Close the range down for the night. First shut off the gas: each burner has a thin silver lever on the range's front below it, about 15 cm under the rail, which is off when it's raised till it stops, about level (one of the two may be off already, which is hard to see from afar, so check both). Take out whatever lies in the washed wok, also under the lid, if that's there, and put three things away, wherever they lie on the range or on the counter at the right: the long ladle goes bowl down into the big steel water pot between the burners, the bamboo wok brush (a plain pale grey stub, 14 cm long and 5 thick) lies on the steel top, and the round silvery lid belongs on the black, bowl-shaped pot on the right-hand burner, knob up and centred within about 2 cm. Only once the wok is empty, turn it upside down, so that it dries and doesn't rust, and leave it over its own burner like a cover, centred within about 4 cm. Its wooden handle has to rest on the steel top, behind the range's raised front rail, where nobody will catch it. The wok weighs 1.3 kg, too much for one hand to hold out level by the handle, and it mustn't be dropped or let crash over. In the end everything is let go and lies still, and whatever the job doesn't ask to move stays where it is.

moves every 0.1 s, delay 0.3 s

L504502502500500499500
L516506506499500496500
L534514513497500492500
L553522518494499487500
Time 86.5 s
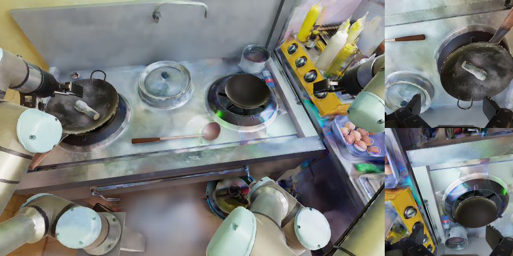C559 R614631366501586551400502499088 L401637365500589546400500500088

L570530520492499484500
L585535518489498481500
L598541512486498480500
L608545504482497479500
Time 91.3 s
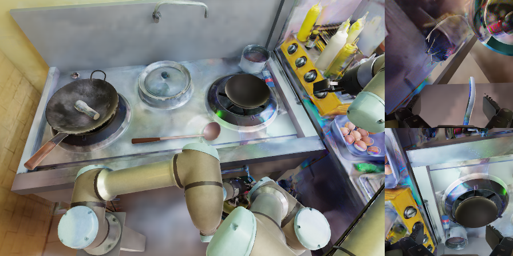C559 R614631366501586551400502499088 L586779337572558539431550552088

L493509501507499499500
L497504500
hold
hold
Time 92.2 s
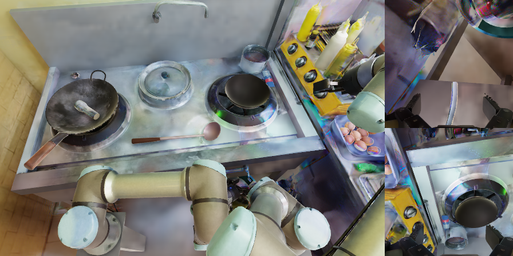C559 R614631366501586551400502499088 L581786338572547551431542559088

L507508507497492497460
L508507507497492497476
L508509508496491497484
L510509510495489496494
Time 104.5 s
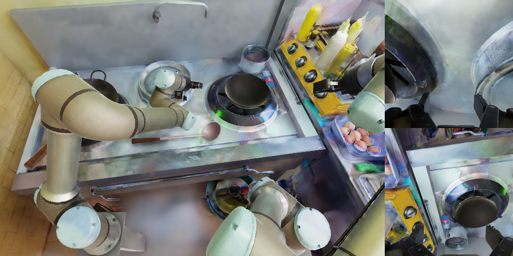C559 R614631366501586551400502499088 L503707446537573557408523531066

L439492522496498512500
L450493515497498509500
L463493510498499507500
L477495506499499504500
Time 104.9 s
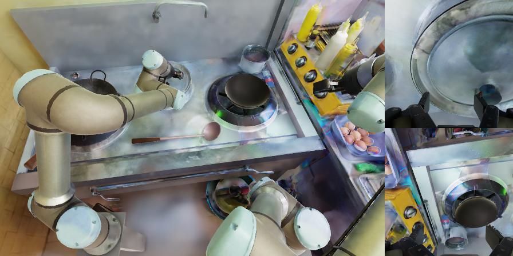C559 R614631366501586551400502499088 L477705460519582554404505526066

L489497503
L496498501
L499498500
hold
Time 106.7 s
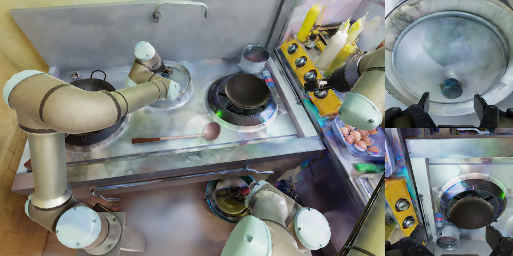C559 R609635373500586551401508486088 L464703464511584553403498524066

R429536534502475490500
R418539529503475490500
R408541522505474490500
R399543512506473490500
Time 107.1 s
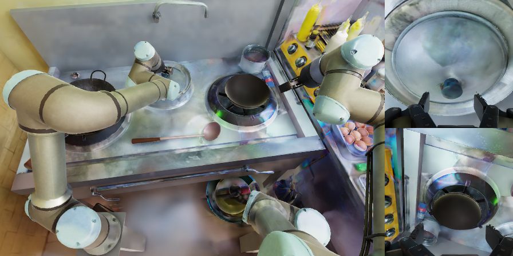C559 R592645387496586551410519461088 L464703464511584553403498524066

R392544501507472490500
R388545487508473491500
R389544474508474492500
R391544461508474493500
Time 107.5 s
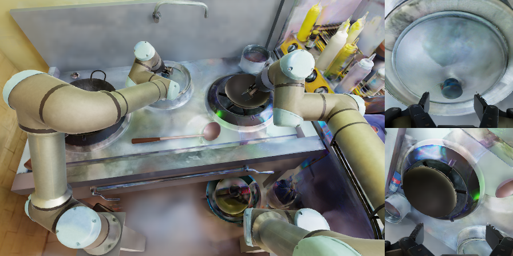C559 R559660395490584554430533436088 L464703464511584553403498524066

R396542450509475494500
R403540441509476495500
R414536435509478496500
R425533431508479497500
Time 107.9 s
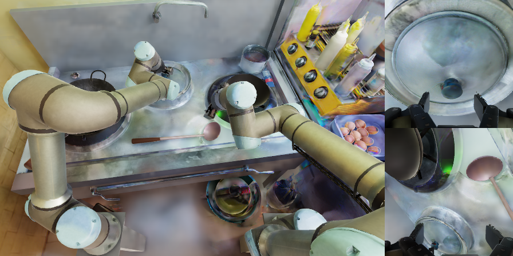C559 R519675386480579557458546422088 L464703464511584553403498524066

R437530431508481498500
R448526435507483498500
R459522442506486499500
R470517451504489499500
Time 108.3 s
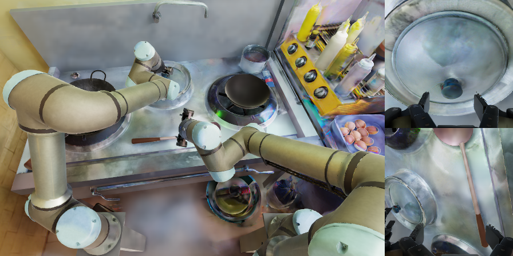C559 R488688364467574558483556419088 L464703464511584553403498524066

R479513462503492500500
R488508477502495499500
R495504489
R499501498
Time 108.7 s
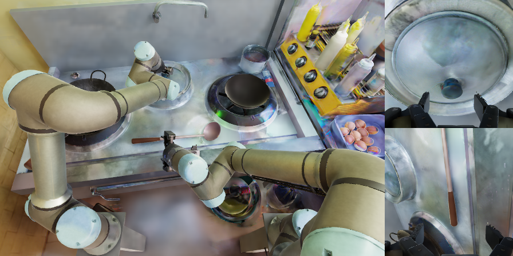C559 R473695344458571557497562421088 L464703464511584553403498524066

hold
hold
hold
R497507496
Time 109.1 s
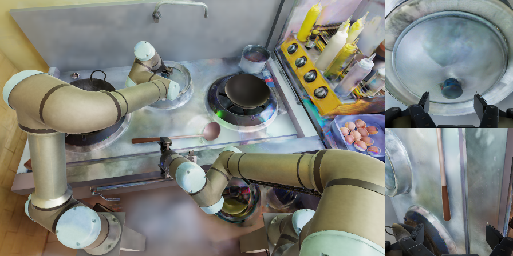C559 R471697340457570557500563422088 L464703464511584553403498524066

R489525486500497498500
R478550470500493496500
R473575453500489494500
R474590440500487493500
R482598431501487493500
R492597429501487492500
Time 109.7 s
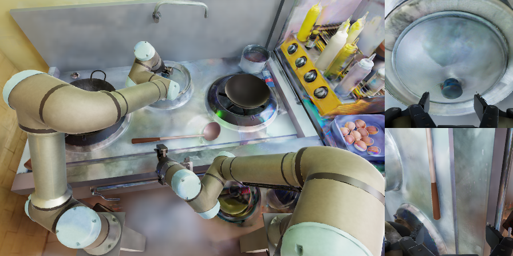C559 R466708334456572554506563422088 L464703464511584553403498524066

R502588433502488493500
R508570445501490494500
R508545463501493497500
R504521483500497498500
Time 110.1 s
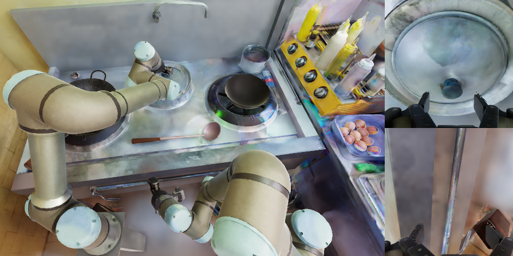C559 R459742310455575548524562425088 L464703464511584553403498524066

R501506496
hold
hold
hold
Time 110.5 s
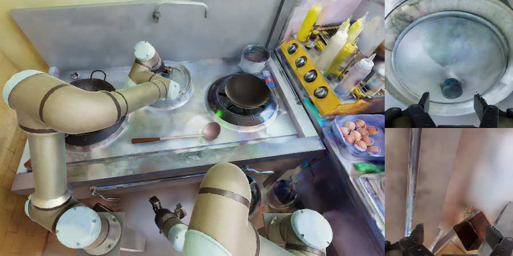C559 R461757298454577545532561428088 L464703464511584553403498524066

R494501501500501502500
R478508505498503506500
R455518509495505512500
R436528513492507518500
R425536517490508522500
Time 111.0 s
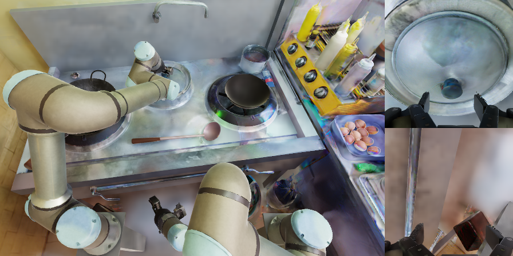C559 R459757299454576545531561428088 L464703464511584553403498524066

R423543518488508524500
R426547518487508525500
R436549516487507525500
R448547514488506523500
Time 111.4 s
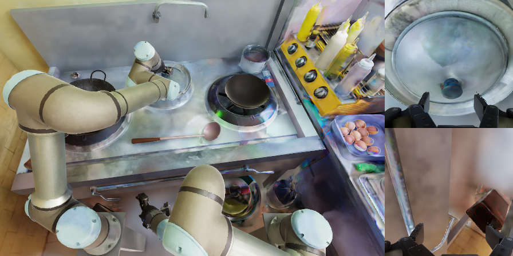C559 R437767304441568543511559420088 L464703464511584553403498524066

R461541511490504520500
R474533508492503515500
R486522505495502510500
R495511502497501504500
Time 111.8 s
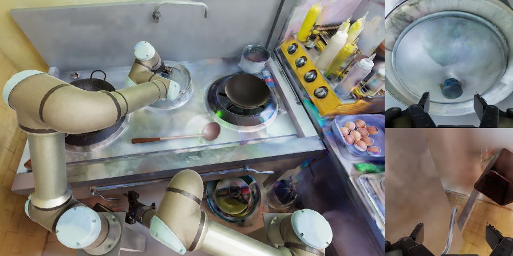C559 R414783310425554539487546412088 L464703464511584553403498524066

R500504500
R501501500
hold
hold
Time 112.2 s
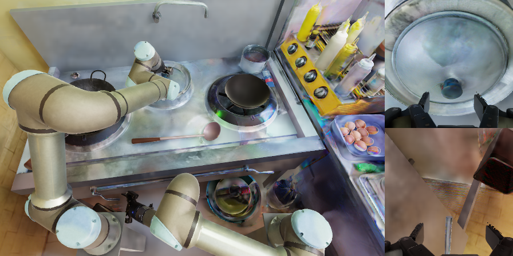C559 R409790312420547538480539410088 L464703464511584553403498524066

hold
R495498503504501507460
R491497506507502514460
R488498507510503519460
R490499506510503518460
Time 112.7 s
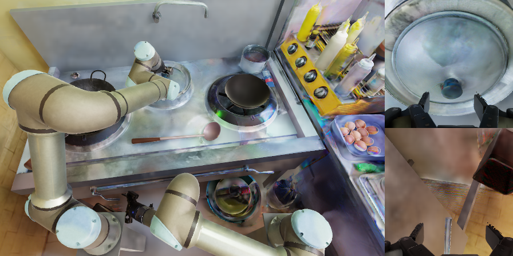C559 R409790312420546538480539410087 L464703464511584553403498524066

R489499506510503518474
R490499506509503518484
R489498505509503518500
R490498505509503518500
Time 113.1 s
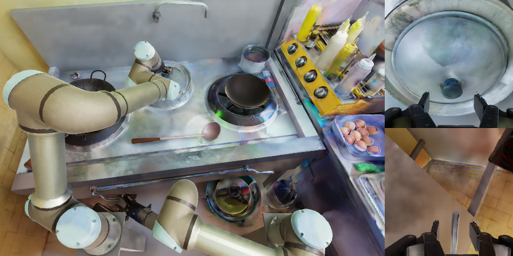C559 R405788315414523545468544416040 L464703464511584553403498524066

R490499505510503518500
R491500505510503519500
R498499505507502511500
R505496506504501503500
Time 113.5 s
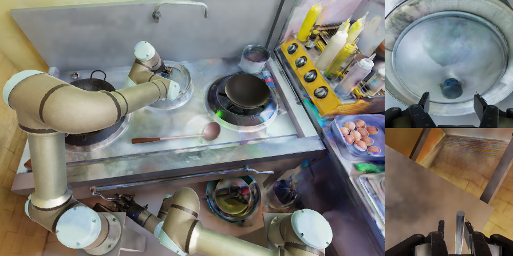C559 R400787318413498550454545423031 L464703464511584553403498524066

R511496504503502495500
R510490503506502494500
R511489503507503493500
R511489503507503493500
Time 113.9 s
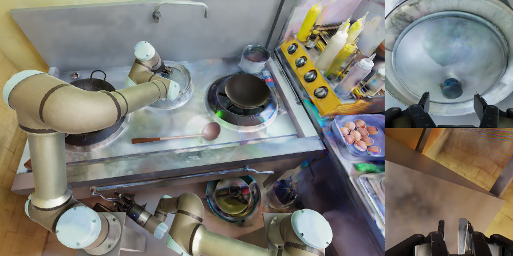C559 R400787319415484551448546428031 L464703464511584553403498524066

R511489503507503494500
R511488503508503493500
R510488502508502493500
R510489502508502492500
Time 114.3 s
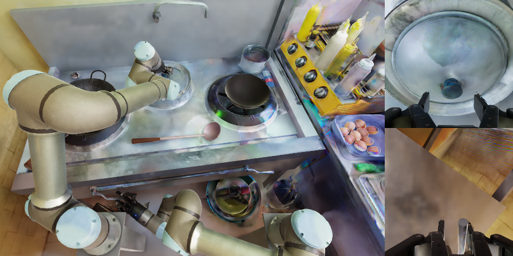C559 R404784320416487552450556434031 L464703464511584553403498524066

R509489502507502493500
R509488502507502492500
R509487502508502492500
R509487502508502492500
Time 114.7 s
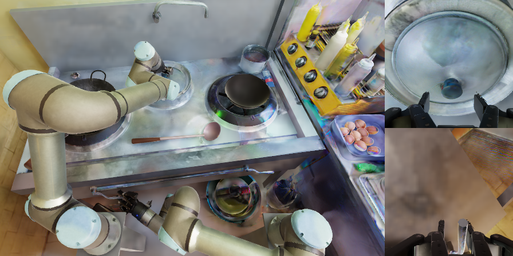C559 R407780320416491553455567440031 L464703464511584553403498524066

R508487502508502492500
R508487502508502492500
R507486501509502492500
R507486501509502492500
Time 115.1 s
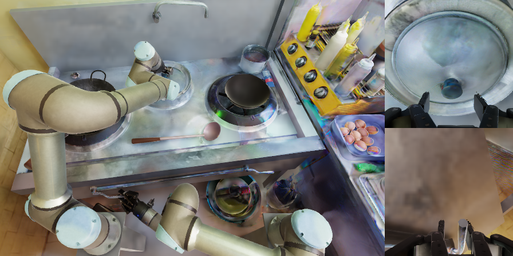C559 R410776320416495554461576448031 L464703464511584553403498524066

R506486501508502492500
R506486501508501492500
R504490500505501495500
R503493500503500498500
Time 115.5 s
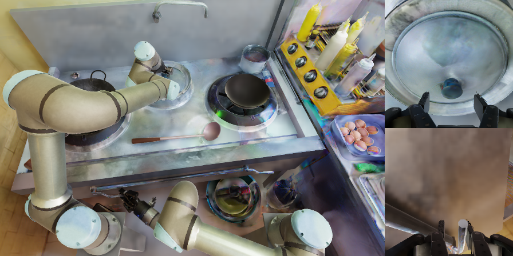C559 R413772320417498556469585457031 L464703464511584553403498524066

R502495500
R501495500
R501495500
R501494500
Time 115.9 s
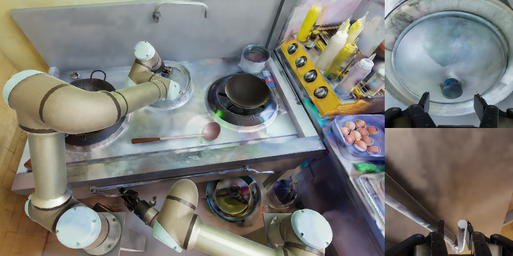C559 R414769320417500556474589462031 L464703464511584553403498524066

R503495495501500500513
R504496491502499500513
R500500500500500500513
R500500500
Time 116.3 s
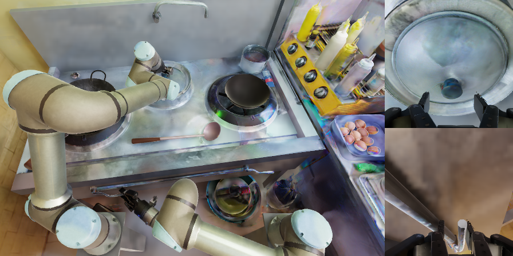C559 R414769320417501556475589462031 L464703464511584553403498524066

R496503506
R501503499
R501502499
R503502495501499499500
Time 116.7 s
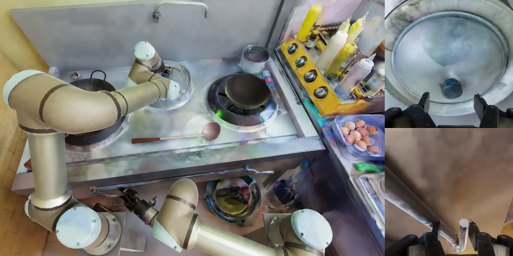C559 R414768320417500556475589462044 L464703464511584553403498524066

R505502490
R505502487502498499500
R504501489502498499500
R504501491502498499500
R504501491
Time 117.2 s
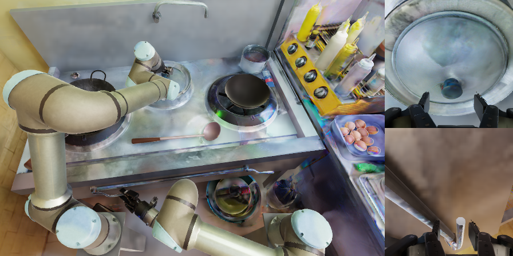C559 R415769318417501555476589462044 L464703464511584553403498524066

R504499491501498500500
R503500492
R502499495
R502496494501499500500
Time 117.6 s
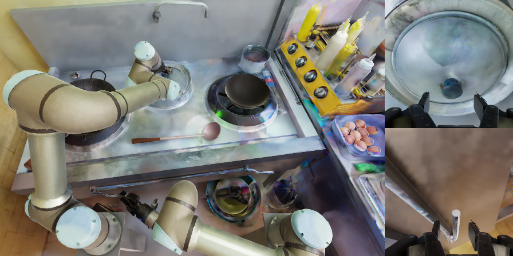C559 R416769315416501553477590463044 L464703464511584553403498524066

R504493490502498499500
R505489486502498499500
R504490489
R502493493
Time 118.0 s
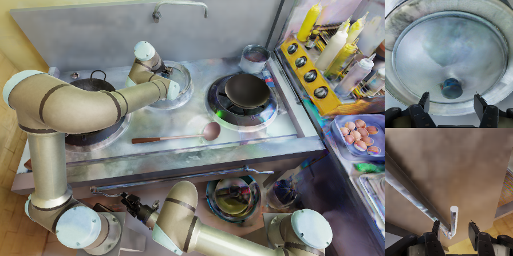C559 R418769313415501552479591464044 L464703464511584553403498524066

R500496498
R499497499
R499498500
R499498500
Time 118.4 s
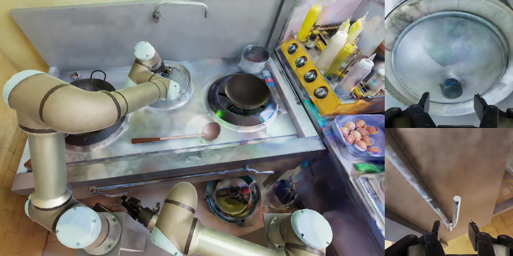C559 R419767309414501551480591465044 L464703464511584553403498524066

R499498500
hold
hold
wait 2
L500506503498500500500
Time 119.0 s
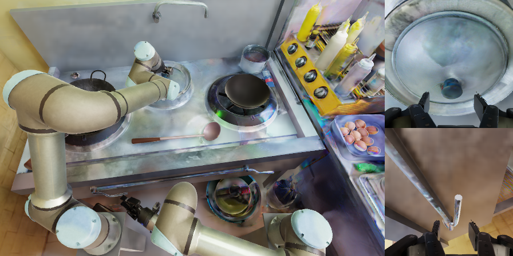C559 R419766309414500551480591465044 L464703464511584553403498524066

L500511506497500500500
L501515509495500500500
L501515508496500500500
L501515508496500500500
L501516508496500500500
L501516509496500500500
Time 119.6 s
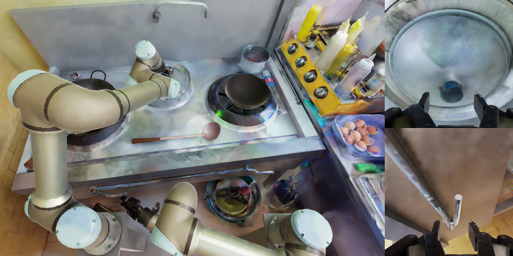C559 R419766309414500551480591465044 L465707466511586549403498524066

L501512506497500500500
L500508503
L500505502
L500504502500500500460
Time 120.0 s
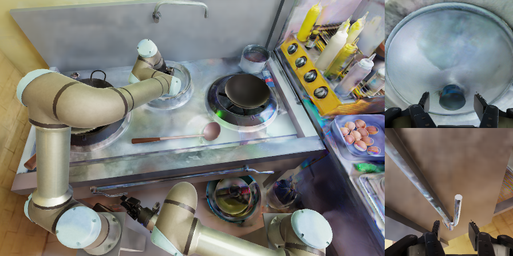C559 R419766309414500551480591465044 L465712469511589545403500524066

L500502502500500500460
L500501501500500500460
L500501500499500500460
L500501500500500500461
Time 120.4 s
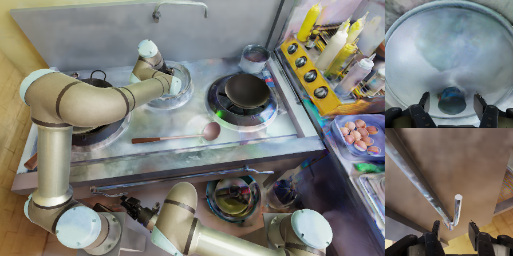C559 R419766309414500551480591465044 L465713469511589545403500524057

L500501500500500500461
L500495500500500500461
L500489500
L500483500
